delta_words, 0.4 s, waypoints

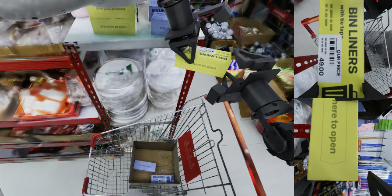R 223 253 305, -19 0 98, -1 -100 0, 74. L 124 256 346, 43 89 -18, -35 -2 -94, 43. Base. Head 21 53. Camera 254, 0 80 60, 100 1 0

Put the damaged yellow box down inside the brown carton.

R right 38 down 2 near 9 tipnear 1 tipleft 1 open 2 L left 26 up 3 away 3 tipaway 1 tipright 1 close 15 B500500500
